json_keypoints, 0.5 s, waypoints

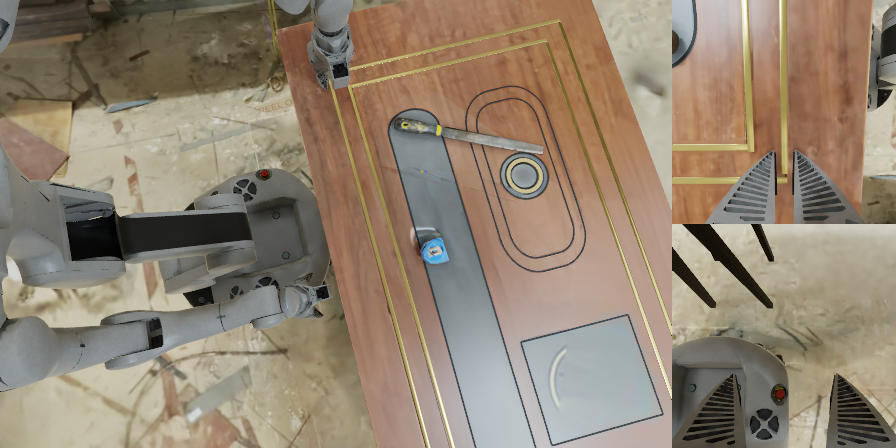R 241 -257 -268, 21 0 -98, 0 -100 0, 119. L 430 261 16, 0 1 -100, -100 0 0, 22. Base. Camera 312 -250 1003, 4 15 -99, 97 -25 0
{"right": {"points": [215.8, -256.6, -150.5, 241.4, -187.4, -268.0, 241.6, -326.6, -267.5]}, "left": {"points": [430.4, 260.1, 136.3, 409.4, 261.3, 16.3, 451.4, 261.5, 16.3]}, "base": [0.0, 0.0, 0.000]}

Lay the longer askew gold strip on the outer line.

{"right": {"points": [215.8, -256.4, -150.3, 241.5, -187.4, -267.9, 241.5, -326.6, -267.2]}, "left": {"points": [398.2, 270.7, 196.3, 375.3, 271.8, 76.5, 419.0, 271.7, 76.1]}}
